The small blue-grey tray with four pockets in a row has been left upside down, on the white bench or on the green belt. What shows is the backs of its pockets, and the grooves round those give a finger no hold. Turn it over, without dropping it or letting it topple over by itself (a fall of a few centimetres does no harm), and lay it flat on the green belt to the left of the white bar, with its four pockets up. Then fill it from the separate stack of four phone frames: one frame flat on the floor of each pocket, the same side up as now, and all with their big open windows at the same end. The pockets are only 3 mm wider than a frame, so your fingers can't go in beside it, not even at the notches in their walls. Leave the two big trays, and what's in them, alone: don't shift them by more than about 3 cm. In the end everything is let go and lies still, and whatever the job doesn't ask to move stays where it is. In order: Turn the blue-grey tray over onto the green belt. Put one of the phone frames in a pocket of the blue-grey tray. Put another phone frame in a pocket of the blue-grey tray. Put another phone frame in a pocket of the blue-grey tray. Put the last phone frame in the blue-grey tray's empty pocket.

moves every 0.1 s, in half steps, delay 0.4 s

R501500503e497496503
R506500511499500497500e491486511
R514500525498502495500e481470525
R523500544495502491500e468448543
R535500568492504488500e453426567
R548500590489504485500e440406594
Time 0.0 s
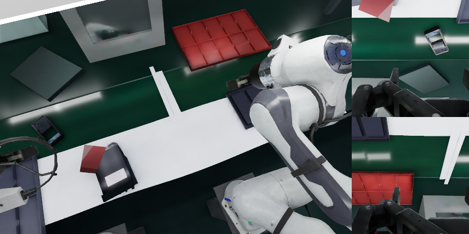C566 R554644348483588544406499465088e591599203 L386645287485588545405500468088e446601150

R555506611486504481500e429394622
R561516626482502480500e425390649
R567530639480502479500e425394675
R573546650478502480500e429404696
R577564656477500482500e437420714
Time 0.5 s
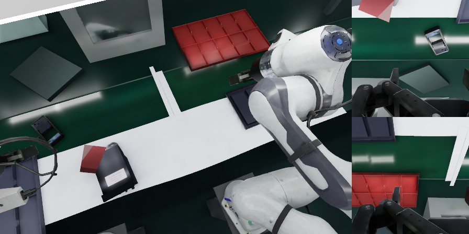C566 R559646355488590541405502468088e586592212 L386645287485588545405500468088e446601150

R584582661476500484500e449440727
R588600661475498488500e465462736
R592618656475498492500e481486740
R596636647476496495500e496510738
R596650636477496497500e511532729
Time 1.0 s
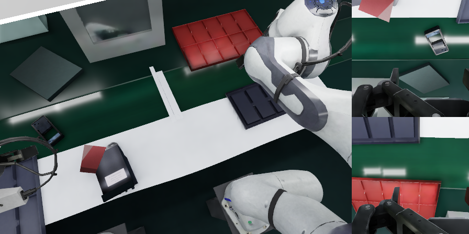C566 R573655378499595530405509469088e577577240 L386645287485588545405500468088e446601150

R593660622478496502500e525552715
R590664608479496504500e536568698
R585664593483496506500e544580680
R578660579485496509500e551586657
R569650565487496510500e552588633
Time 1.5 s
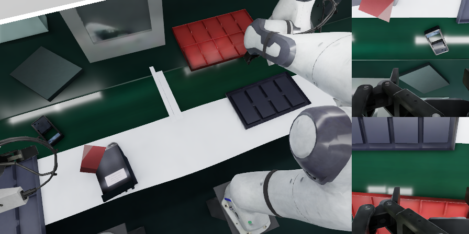C566 R593682400506599514406510466088e575577278 L386645287485588545405500468088e446601150

R559632552489498511500e549584608
R547610543492498510500e543574586
R533584537496498509500e535562564
R517552533499498508500e527542541
R504522527501498507500e517524522
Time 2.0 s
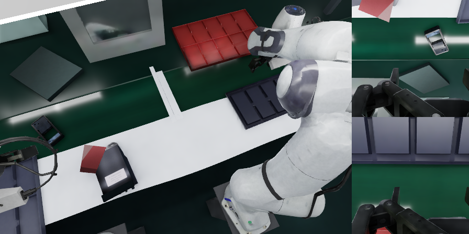C566 R609714409504600502407504464088e582589306 L386645287485588545405500468088e446601150

R497502523504498506500
R496492520504498506500
R495492517504498506500
R496494516504500506500
R497494514502500505500
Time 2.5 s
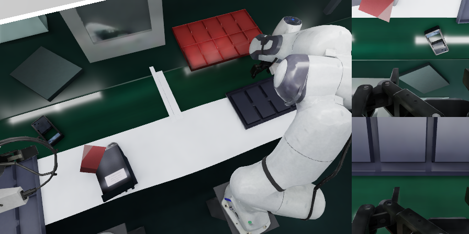C566 R614726412502600498407501464088e586598315 L386645287485588545405500468088e446601150

R498496510
R499498508
R499502504
R497504501
R498504499
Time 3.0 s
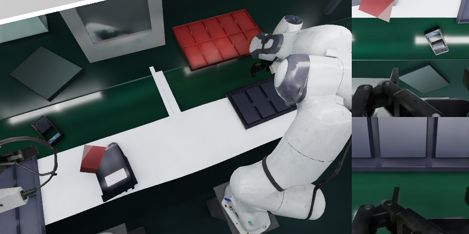C566 R614725413501600500407501464088e587598316 L386645287485588545405500468088e446601150

hold
hold
hold
hold
hold
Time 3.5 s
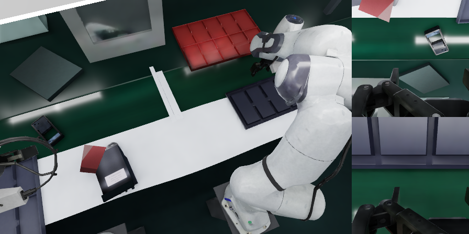C566 R614725414500600500407500464088e587598316 L386645287485588545405500468088e446601150

R495528502
R490558504
R488570508
R491572511
R496564511
R499554508
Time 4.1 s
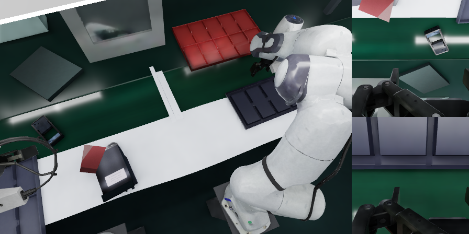C566 R613727413500600499407499463088e587600317 L386645287485588545405500468088e446601150

R501546507
R506530491
R513518477
R521506459
R527500440
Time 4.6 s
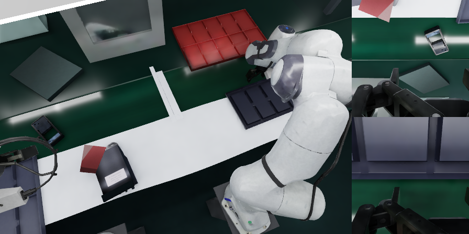C566 R612740413499600498407498463088e589605321 L386645287485588545405500468088e446601150

R530496421
R529488408
R527482396
R527482390
R500500500500500500500
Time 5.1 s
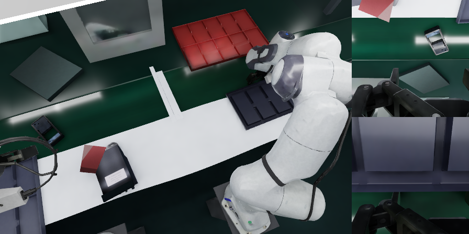C566 R616744410499600499407499464089e590606322 L386645287485588545405500468088e446601150

R500500500
hold
hold
hold
hold
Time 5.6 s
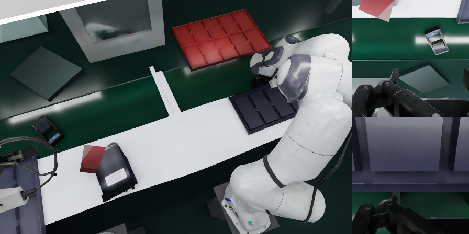C566 R619743405499600500407499464089e592603319 L386645287485588545405500468088e446601150

hold
R496494500
R496488500
R494484500
R492478499499500497500
R496480490
R501482481
R505482472
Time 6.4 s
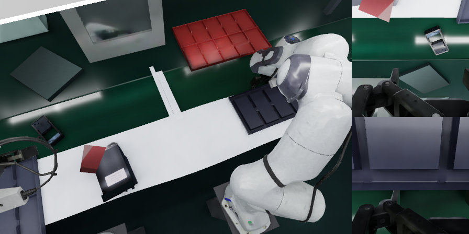C566 R618743406499600500407499464089e592604319 L386645287485588545405500468088e446601150

R508484464
R512484453
R515484441
R518482434
R521484422
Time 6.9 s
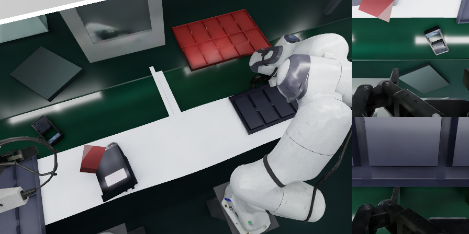C566 R618743406499600500407499464089e592603319 L386645287485588545405500468088e446601150

R524486415
R523486412
R521486411
R519486411
R519486411
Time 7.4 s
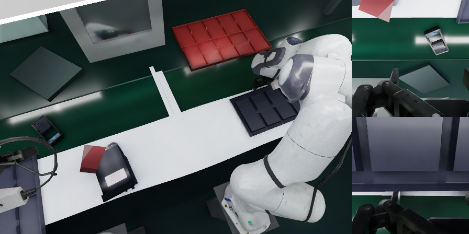C566 R621743401499600499407499465089e592601317 L386645287485588545405500468088e446601150

R519486411503502499500
R519488411
R517488410
R515488409
R515488409
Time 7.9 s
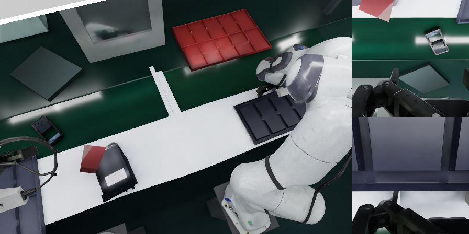C566 R626743390499600499406499465089e594598313 L386645287485588545405500468088e446601150

R506442431
R498396452
R493384454504508506478
R489388446507518514478
R491420425511526522478
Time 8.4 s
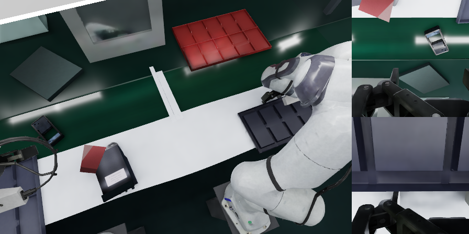C566 R630743380499600499406499465089e595593307 L386645287485588545405500468088e446601150

R497452412514532525494
R500474405515536528500
R500484403515538528500
R498484404514538529500
R496480408514538529500
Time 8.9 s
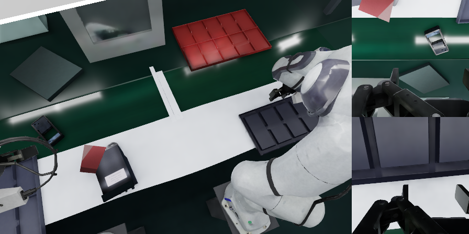C566 R631727375489599505403491477067e593586297 L386645287485588545405500468088e446601150

R496478410514538529500
R496476410515538528500
R496476410513538527500
R496478408513538527500
R496478408513538527500
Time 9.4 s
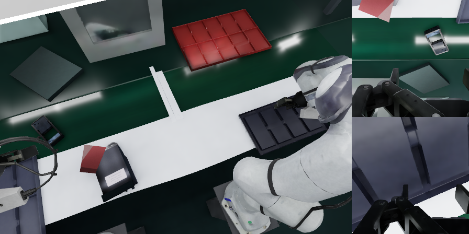C566 R633728362471594519404471500067e596583289 L386645287485588545405500468088e446601150

R496478408515540528500
R496480410514540529500
R495480412514540529500
R495480412512540529500
R494482413512540529500
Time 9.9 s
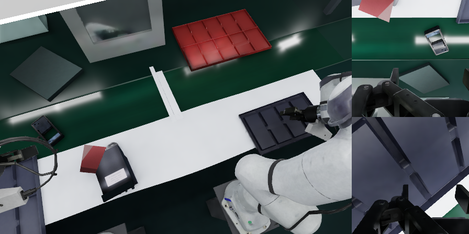C566 R636726350460584536415451519067e599582283 L386645287485588545405500468088e446601150

R493484415512540529500
R493486417514542529500
R492488419513542531500
R492492419513542531500
R491498421512540533500
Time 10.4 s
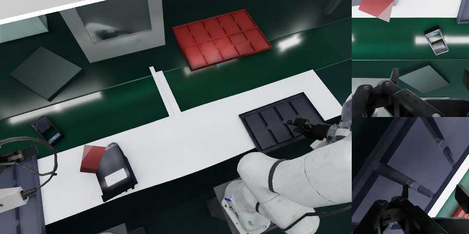C566 R639725336455571554434433533067e602582277 L386645287485588545405500468088e446601150

R491502421512540533500
R491510427512540535500
R490516433512542535500
R489536437511536532500
R487554441508532529500
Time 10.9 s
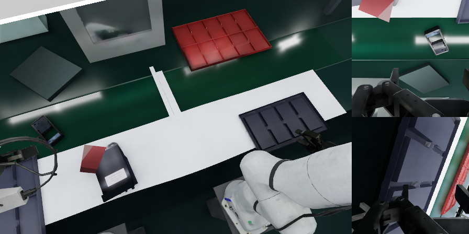C566 R641721323459556572458418539067e607583271 L386645287485588545405500468088e446601150

R482578465504520521500
R479594489501512513500
R480586503499504508500
R475564524500500506500
R472544536
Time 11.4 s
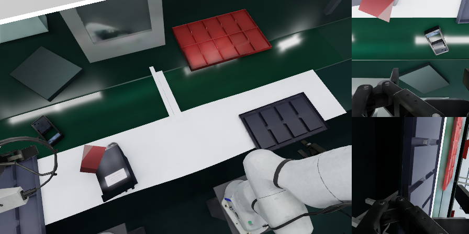C566 R642726312468543584482410539067e617588268 L386645287485588545405500468088e446601150

R469524544
R469514539
R468512532493498501500
R472512517493500501500
R470512510492500503500
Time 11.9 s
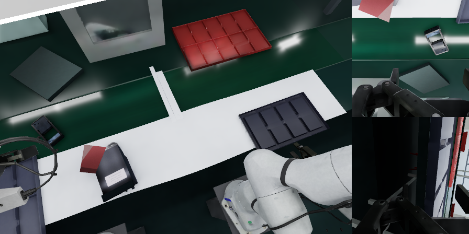C566 R640737318469540586485408537067e626596272 L386645287485588545405500468088e446601150

R470512505492500503500
R470512505492500503500
R467514506492500503500
R467514508490500503500
R465514507490500503500
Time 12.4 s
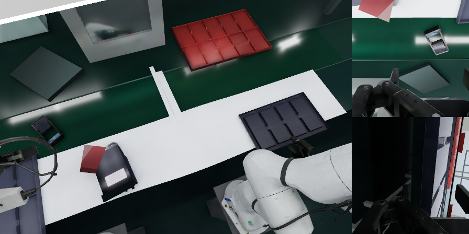C566 R639737324468539586484408536067e626597274 L386645287485588545405500468088e446601150

R465514501490502503500
R467512495492502503500
R468512489492502503500
R469510485492502503500
R469510485492500503500
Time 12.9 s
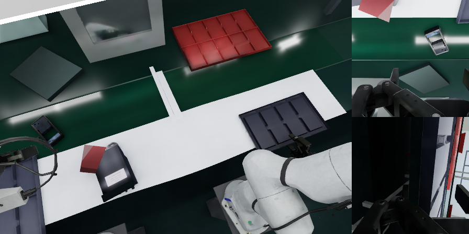C566 R639737327468540586484408536067e626597275 L386645287485588545405500468088e446601150

R469510485492500503500
R475508488492500503500
R483502493
R493498497
R500492500
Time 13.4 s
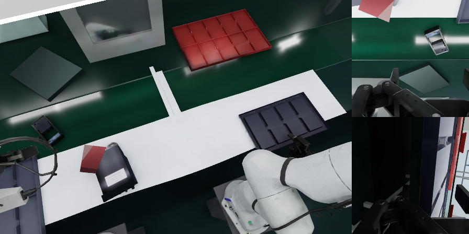C566 R637738327468541586485409538067e626597276 L386645287485588545405500468088e446601150

R504492500
R504490500
R504490500
R504492500
R500494500
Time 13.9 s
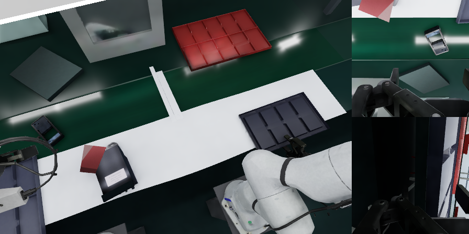C566 R634740326467542584486409540067e626596276 L386645287485588545405500468088e446601150

hold
hold
hold
hold
hold
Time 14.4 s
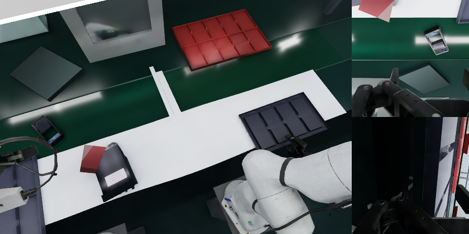C566 R635739326468543585485410540067e625596276 L386645287485588545405500468088e446601150

hold
R500500504
R499500508
R499500508502502501460
R500500506502502501460
